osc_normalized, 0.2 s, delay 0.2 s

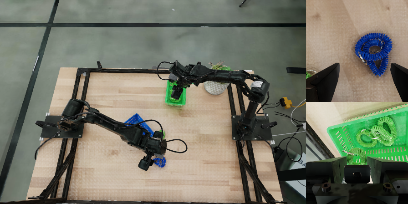R 232 -109 89, 33 24 -91, -89 41 -21, 33. L -148 0 54, -16 -39 -91, -91 42 -3, 58. Camera -308 18 1030, 42 1 -91, 2 -100 0

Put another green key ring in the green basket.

[0.000, 0.000, 0.000, 0.000, 0.000, 0.000, 1.00, -0.014, -0.008, -0.013, -0.001, 0.007, 0.023, -0.46]
